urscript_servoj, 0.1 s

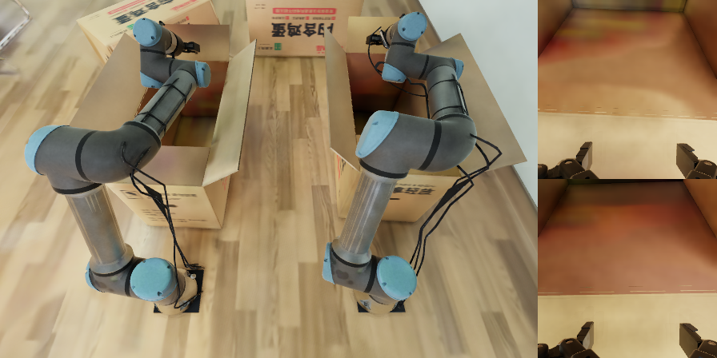R joints 72 -61 70 -149 -81 -7, 869 -445 383, 76 -8 -64, 11 99 1, 87. L joints 79 -66 75 -147 -86 -7, 840 345 386, 74 -7 -67, 6 100 -4, 87. Camera -182 -3 1037, 53 2 -85, 0 -100 -2
servoj([1.2594, -1.0710, 1.2298, -2.5918, -1.4106, -0.1195]) # right
rq_move(2) # right
servoj([1.3831, -1.1441, 1.3095, -2.5629, -1.5012, -0.1135]) # left
rq_move(3) # left

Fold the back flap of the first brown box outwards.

servoj([1.2425, -1.2645, 1.2164, -2.0119, -1.4965, -0.1507]) # right
rq_move(1) # right
servoj([1.4037, -1.2865, 1.1928, -1.9257, -1.6482, -0.2068]) # left
rq_move(1) # left
